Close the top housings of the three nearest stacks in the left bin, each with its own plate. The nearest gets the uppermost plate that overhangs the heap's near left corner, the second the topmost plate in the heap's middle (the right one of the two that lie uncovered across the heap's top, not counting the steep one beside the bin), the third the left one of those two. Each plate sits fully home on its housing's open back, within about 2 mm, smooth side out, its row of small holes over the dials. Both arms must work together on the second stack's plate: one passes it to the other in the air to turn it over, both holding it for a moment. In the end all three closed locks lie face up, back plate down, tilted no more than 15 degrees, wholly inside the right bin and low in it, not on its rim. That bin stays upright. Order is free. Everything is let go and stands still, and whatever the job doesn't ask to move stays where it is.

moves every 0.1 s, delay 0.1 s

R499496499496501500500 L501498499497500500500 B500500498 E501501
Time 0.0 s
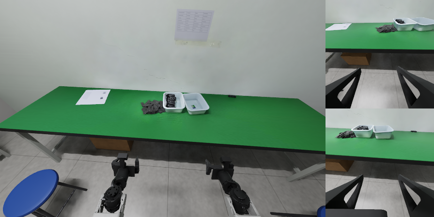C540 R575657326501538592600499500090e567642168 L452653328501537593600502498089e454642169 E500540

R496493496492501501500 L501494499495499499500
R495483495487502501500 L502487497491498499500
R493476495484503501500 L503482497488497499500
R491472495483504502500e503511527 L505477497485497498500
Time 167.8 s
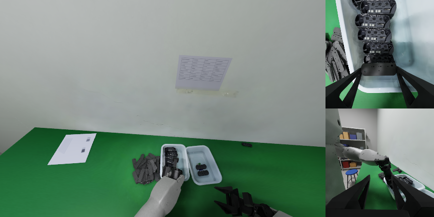C540 R567665285405487530530500595054e657608190 L519719327493592539597515482085e461656217 E500540

L502496507
L506496507
L507493508
L507495507
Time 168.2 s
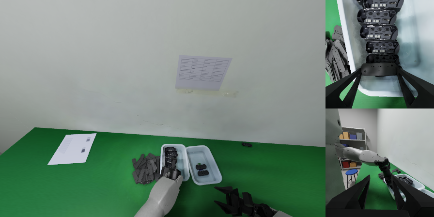C540 R567665285405487530530500595054e657608190 L516722327492592539597516482085e461656216 E500540

L506494506
L506492506
L506491506
L505491506
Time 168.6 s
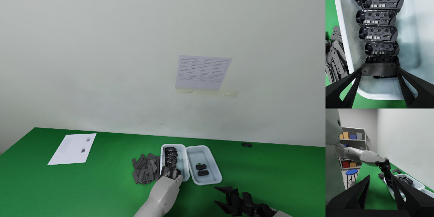C540 R567665285405487530530500595054e657608190 L516722328492592539597516482085e461656217 E500540

L506491505
L506491505
L505492504
L504493503
L501495502
L500496502
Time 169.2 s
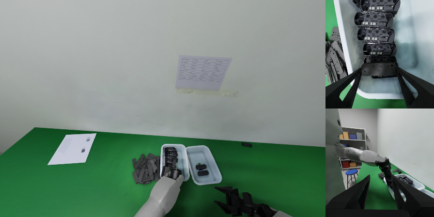C540 R567665285405487530530500595054e657608190 L518722328493591540597515482085e461656217 E500540

L499497501
L500498500
hold
hold
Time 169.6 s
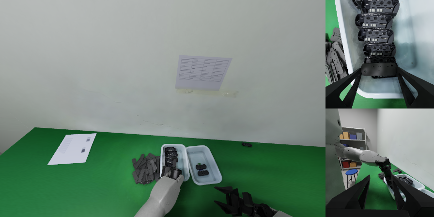C540 R567665285405487530530500595054e657608190 L518721328493591540597515482085e461656218 E500540

hold
L500499502
L501499503
L502499505
L503499507
L503499507
L503499505
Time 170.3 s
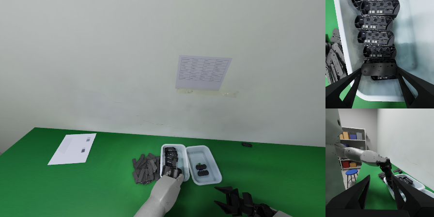C540 R567665285405487530530500595054e657608190 L518722329493591540597515482085e462656219 E500540

L502499503
hold
hold
hold
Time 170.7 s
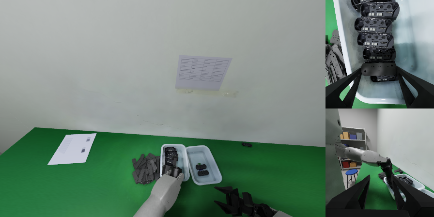C540 R567665285405487530530500595054e657608190 L519722330493591540597515482085e462656220 E500540

L501498500
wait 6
L500500500
L500500501
L500501502
L499502503
L499501503
L499501502
hold
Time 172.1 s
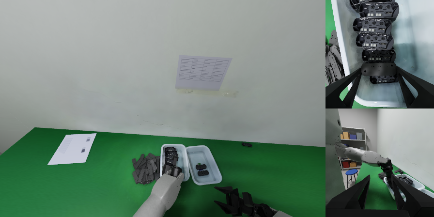C540 R567665285405487530530500595054e657608190 L519723331493591540597515482085e462656221 E500540

hold
hold
hold
hold
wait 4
